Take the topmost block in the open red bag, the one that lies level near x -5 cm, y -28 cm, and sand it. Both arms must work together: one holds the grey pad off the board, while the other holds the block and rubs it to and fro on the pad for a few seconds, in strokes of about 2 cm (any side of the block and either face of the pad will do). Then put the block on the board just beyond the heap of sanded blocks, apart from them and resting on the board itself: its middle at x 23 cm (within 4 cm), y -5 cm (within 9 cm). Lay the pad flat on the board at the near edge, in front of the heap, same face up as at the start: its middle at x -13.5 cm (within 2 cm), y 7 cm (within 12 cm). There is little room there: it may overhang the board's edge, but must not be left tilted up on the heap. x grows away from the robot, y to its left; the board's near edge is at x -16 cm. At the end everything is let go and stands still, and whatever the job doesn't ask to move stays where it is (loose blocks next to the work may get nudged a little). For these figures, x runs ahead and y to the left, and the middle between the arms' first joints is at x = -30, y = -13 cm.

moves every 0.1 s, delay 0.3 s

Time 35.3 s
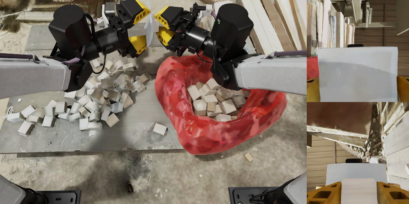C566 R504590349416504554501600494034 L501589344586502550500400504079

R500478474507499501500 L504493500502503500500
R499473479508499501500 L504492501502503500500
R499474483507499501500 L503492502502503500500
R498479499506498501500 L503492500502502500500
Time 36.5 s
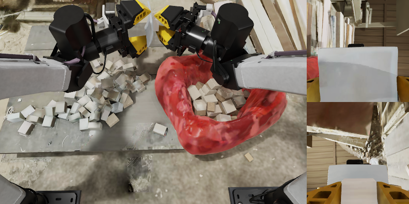C566 R504590349416504555501600494034 L501589344586502550499400504079

R499478474506499501500 L503492500502503500500
R499473479508499502500 L503492501502503500500
R499473483508499502500 L503492502502503500500
R498480498506498501500 L503492500502503499500
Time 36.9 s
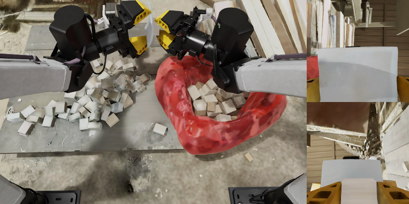C566 R504591346416505554501600493034 L501589344587502550499400505079

R497484512504497500500 L503492498502502499500
R497486519504497500500 L503492497
R498489523504497500500 L503493495
R499492517503496499500 L503493494502503500500
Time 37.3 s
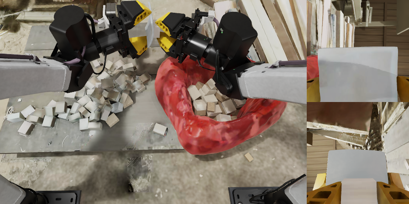C566 R504590343417503555501600495034 L501589344587502550499400505079

R498493512502496499500 L503493494502503500500
R497486496504497500500 L503493496502503500500
R497482482506497501500 L503493498502503500500
R499481477506498501500 L503493499502503500500
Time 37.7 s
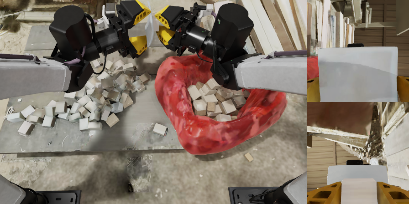C566 R504590349416504555501600494034 L501589344586502550499400505079

R499477473507499501500 L503493501502503500500
R499473478508499502500 L503493501502503500500
R498473482508499502500 L503493502502503500500
R498480499506498501500 L503492500502503500500
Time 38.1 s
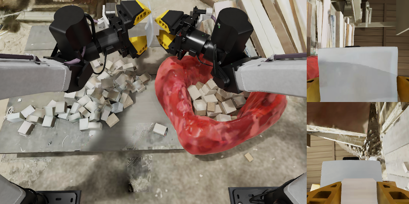C566 R504591346416505555501600493034 L501589344587502550499400505079

R497485512504497500500 L503492498502502500500
R497486519504497500500 L503492497
R498489522503496500500 L503493496502502500500
R498491517503496499500 L503493495502503500500
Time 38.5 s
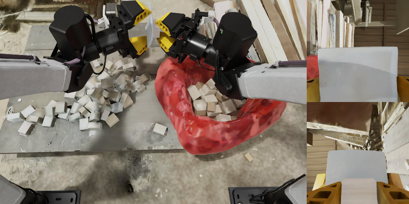C566 R504590343417503556501600495034 L501589344587502550499400505079

R498492512503496499500 L503493494502503500500
R498486496505497500500 L503493496502503500500
R497482482506497501500 L503493498502503500500
R499481477506498501500 L503493500502503500500
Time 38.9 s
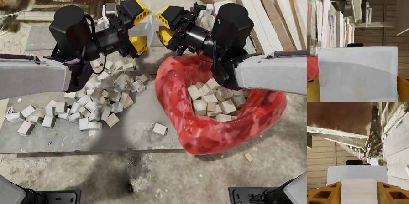C566 R504590349417504555501600494034 L501589344586502550499400505079

R499478473506498501500 L503493501502503500500
R499473478508499501500 L503493501502503500500
R498473482508498502500 L503492502502503500500
R497479498506498501500 L503492500502502500500
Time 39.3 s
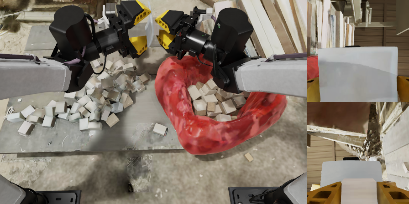C566 R504591346416505555501600494034 L501589344587502550499400505079

R497485512504497500500 L503492498
R497486518504497500500 L503492497
R498488522504497500500 L503492496502502500500
R498491517503496499500 L503493494502503500500
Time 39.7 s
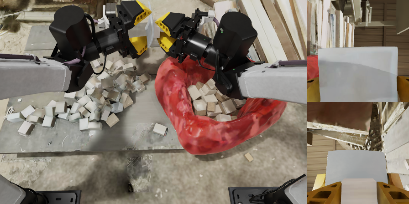C566 R504590343417504555501600495034 L501589344587502550499400505079

R498492513503496499500 L503493494502503500500
R505492506504496500500 L503493495502503500500
R511492502504497500500 L503493495502503500500
R514493500504497500500 L503493495502503500500
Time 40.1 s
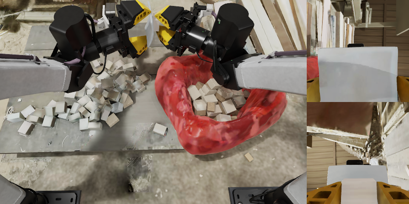C566 R504590349417504555501600494034 L501589344586502550499400505079

R515495499503498499500 L502493497502503500500
R513496497502498499500 L502493497502503500500
R512494496503497499500 L501493498
R512491496504497500500 L501493499
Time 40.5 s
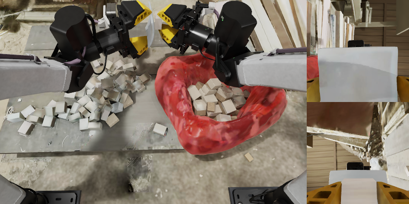C566 R506590350416503554501600495034 L501589344587502550499400505079

R510488496504498500500 L501493499
R504486496504498501500 L501493500
R499484496505499501500 L500493501
R499484496505499501500 L500493501
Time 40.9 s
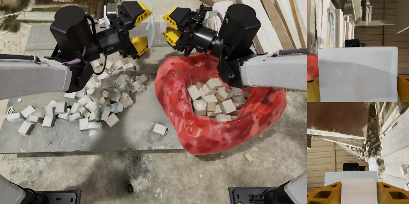C566 R509592350416505554501600493034 L502589343587502549499400505079

R501485498504499501500 L500493501
R501486497504499501500 L501493501
R501486497504499501500 L500493501
R501486497503499501500 L500493502
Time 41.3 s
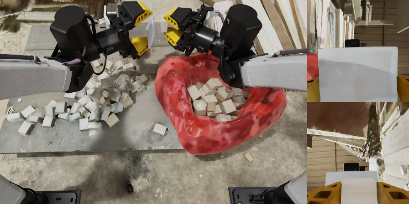C566 R509592350416504554501600494034 L502589343587502548499400505079

R501487497503499501500 L500493502
R501487497503499501500 L500493502
R501487497503499501500 L500493502
R501488497503499501500 L500493502
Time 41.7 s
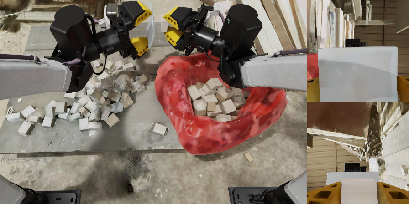C566 R509592350416504554501600494034 L502589343588502548499400505079

R501488497503499501500 L500492502
R501488497 L500492502
R501489498 L500494502
R501489498 L499495501
R501489498 L499495501
R501489498 L500496501
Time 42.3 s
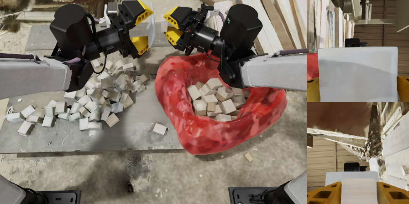C566 R509591350416503554500600495034 L502588343588501547499400504079

R501489498 L500495501
R501489498 L499496501
R501490498 L499495501
R501492498 L499496501
R501495499 L500495501
R500496499 L500496501
R501495499 L500496501
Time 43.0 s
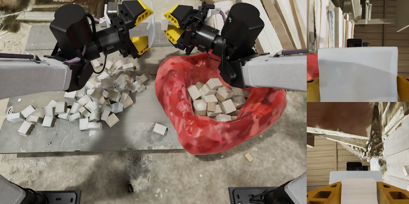C566 R509590350416502554500600496034 L502588343588501547499400504079

R501495499 L499496501
R501496499 L499495501
R500496499 L499496502
R500496499 L499496501
R501496499 L499495501
R501495499 L500496501
R500496499 L500496501
R504496503502498496500 L491496497501500504500
R507496507503497492500 L483496492501499508500
R506495513506495486500 L475492480504500513500
R506487521512494483500 L468488471507500517500
R504482518515494486500 L474492474508501515500
R496487516516493485500 L479497471508501516500
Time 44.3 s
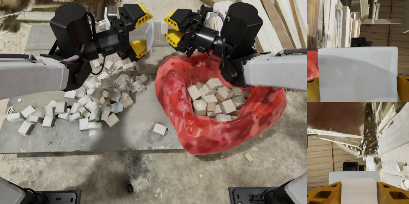C566 R510594350415510552506599490034 L500590342588510547506401510079

R489498516513493482500 L481506466506501518500
R489500515512494484500 L483507470505500516500
R486506517513493483500 L485502471508500516500
R481515516510493481500 L485507467506499519500
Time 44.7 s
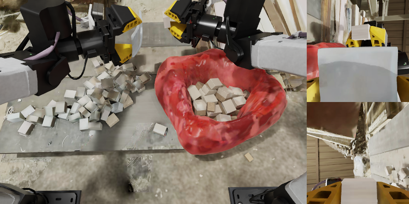C566 R511592355415521548522597496034 L493588332586524545522403509079

R483515515509495483500 L487509472505499517500
R483514515511495482500 L489507471506499518500
R483514517511495480500 L487511467504499520500
R485513517510496483500 L488510472504499517500
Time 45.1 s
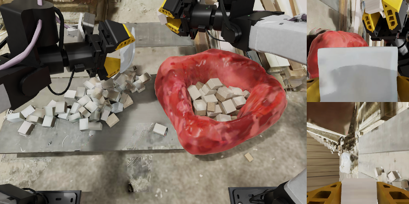C566 R507593358416532544538593504034 L488588321581538544539408507079

R484515517511495482500 L487508473506499518500
R484519517509495480500 L486514469504498520500
R486518516509496483500 L488513473503498518500
R486520516510495482500 L486512474504497518500
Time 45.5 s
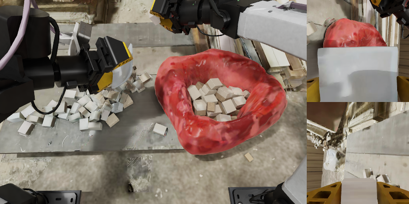C566 R503595360420544541552584512034 L485589310575551543554416505079

R488523516509495480500 L484516471503497521500
R490521516508496482500 L486514476503497518500
R490524515508495481500 L485514477504496518500
R490526514508495480500 L483518474504496521500
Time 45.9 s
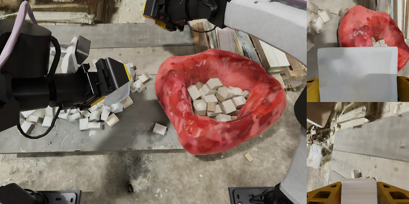C566 R498599362426555540565573519034 L483591298565563542568427504079

R491524514508495483500 L485517478503496518500
R493527512508495481500 L484521482504494518500
R495530512507495479500 L482528480503493520500
R496527512507496482500 L483528483502493518500
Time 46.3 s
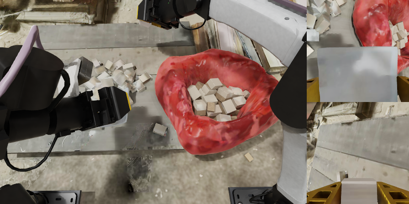C566 R495603365435565539576560527034 L481594286554574541581441500079

R497530511507495481500 L483533489502492519500
R499533510507495479500 L484539493503492520500
R499529510506495482500 L485538495502493519500
R499531509506495480500 L485541500502493520500
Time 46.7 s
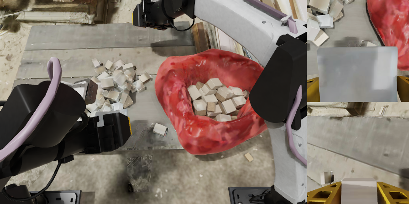C566 R493609366444573539583545534034 L479600278541581541590456497079

R500532509507495479500 L486546503502493521500
R500529509506495482500 L487540503502494518500
R501532507506495480500 L488541504503495519500
R502532508506495479500 L490539505504496519500
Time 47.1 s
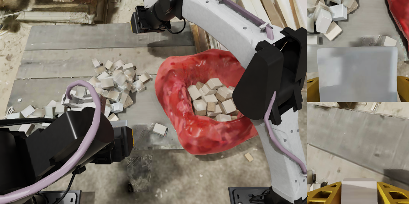C566 R492615368455580541587528540034 L477610275525587542596473498079

R502530507506495481500 L489538504504496518500
R502533506504496487500 L488534503504496513500
R503534504502498491500 L489528503504496507500
R504535503500499494500 L489526503503497505500
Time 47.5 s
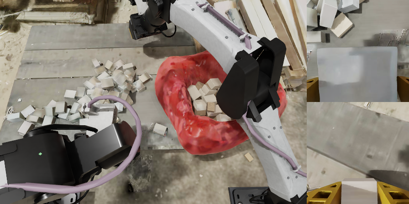C566 R492621369467584543588511545034 L477622275508591541600491499079

R506534499498500494500 L488522501503497505500
R505528498499500495500 L488520501502497505500
R504523499499499496500 L488518501502497505500
R504518499499499496500 L488517501502497504500
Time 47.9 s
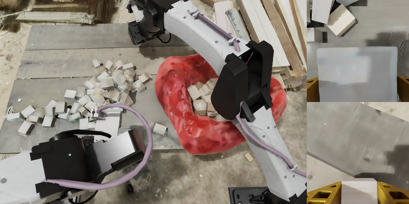C566 R492628371472585545588504548034 L477630275504590543600496500079

R502512500 L488516501502497504500
R502512500 L488514501502497504500
R503515499 L488514501502497504500
R502513500 L488515501502497504500
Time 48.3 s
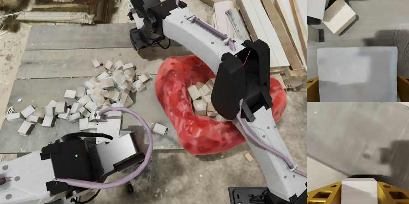C566 R492633370473585544588503548034 L476633275504590543600496500079

R502513500 L488514501502497505500
R503512499 L487511500502497505500
R503511499 L488508501502497504500
R503510499 L489507501502497504500
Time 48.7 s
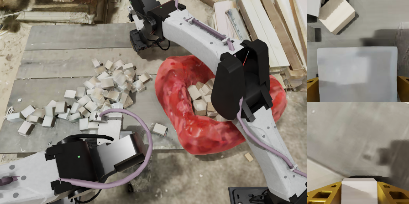C566 R492635370473585544588503548034 L476635275504590543600496500079

R503509499 L489507501503498504500
R502508500 L489507501503498504500
R502508500 L489507501502497504500
R502507500 L489507501502497504500
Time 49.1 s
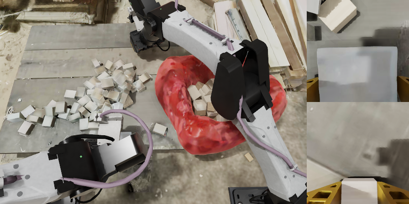C566 R492636370473586544588503548034 L476636275503590543600497500079

R502507500 L489507501502498504500
R502507500 L489507501502498504500
R502507500 L489507501502498504500
R502507500 L489507501502497504500
R502507500 L489507501502497504500
R502507500 L491505501502498503500
R502507500 L492505501502498503500
R502507500 L492505500502498502500
R502507500 L493504501502498502500
R502507500 L493504500502498502500
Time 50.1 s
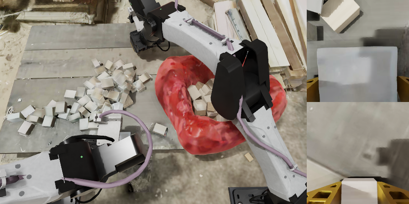C566 R492636370473586544588503548034 L475637275502590543600498500079

R502507500 L493503501502498502500
R502507500 L493503501502498502500
R502507500 L493503501502498502500
R502507500 L493503501502498502500
R502507500 L494503500502498502500
R502507500 L495503500
R502507500 L497502500
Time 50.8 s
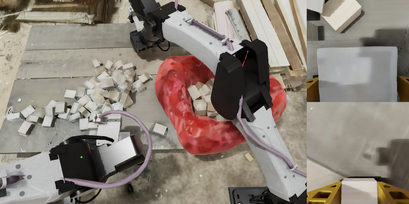C566 R492636370473586544588503548034 L475637276501590543600498501079

R501506499 L497502500
R501506499 L498501500
R501506499
R500506499
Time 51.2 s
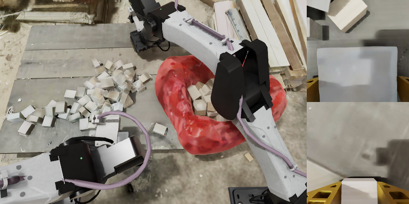C566 R493636370474586545588502548034 L474638276500590544600499502079

R500506499
R500506499
R500506499
R500506499
R500506499
R500506499
R500506499
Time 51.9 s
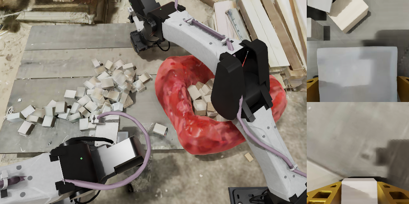C566 R493636371474586545588501548034 L474638276500589545600499502079

R500505499
R500505499
R500504500
R500504500
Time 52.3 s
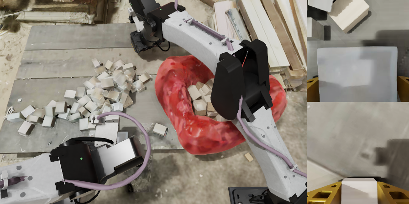C566 R493636370474586545588501548034 L473638276499589545600499502079

R500504499500500500525 L500501500499501500515
R500504499500500500525 L500500500499500500514
R500504499499500500514 L500500500499500500509
R500504499
R500504499
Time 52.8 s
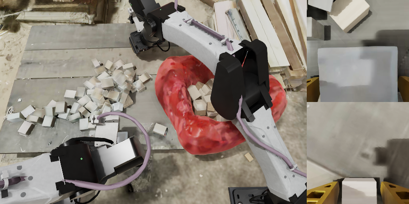C566 R493636370474586545588501548051 L473638276499589545600500502088

R500503499
R501501497 L505489502501500497500
R503500494498500499500 L509478504502500495500
R506482489 L510461504502500494500
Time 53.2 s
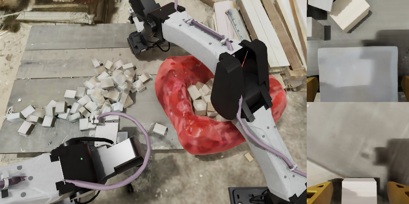C566 R493637370475586545588501548059 L473638276499589545600500502093

R507460485 L511446505503500493500
R510442481 L511439506503500492500
R511423480504501503500 L507440506503501493500
R515417477505501504500 L501442505502501494500
R517422474504501504500 L497443504502501495500
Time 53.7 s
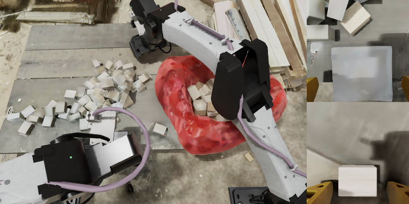C566 R495637366478589539588500548059 L473629275498589545600501502093

R517439475503501503500 L497451504501501495500
R515454478502501503500 L499458503501501494500
R509471486 L501475502501502496500
R505481492 L503488501500502497500
